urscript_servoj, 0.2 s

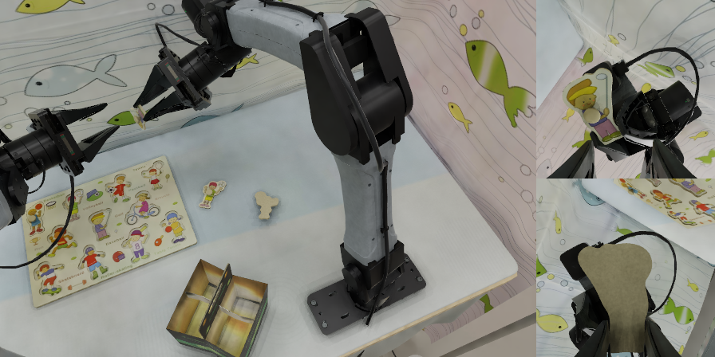R joints 12 111 91 -51 -65 82, 371 4 206, -5 92 -40, -87 -24 -43, 23. L joints -1 91 48 21 66 -105, 374 71 208, 36 -92 -16, 58 9 81, 35. Camera -120 11 709, 48 -22 -85, -41 -91 0
servoj([0.2086, 1.9371, 1.5852, -0.8922, -1.1359, 1.4390]) # right
rq_move(195) # right
servoj([-0.0146, 1.5952, 0.8331, 0.3718, 1.1548, -1.8250]) # left
rq_move(163) # left

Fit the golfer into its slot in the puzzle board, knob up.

servoj([0.2080, 1.9654, 1.6009, -0.8810, -1.1649, 1.4399]) # right
rq_move(208) # right
servoj([-0.0247, 1.6235, 0.8144, 0.3614, 1.1447, -1.8298]) # left
rq_move(160) # left
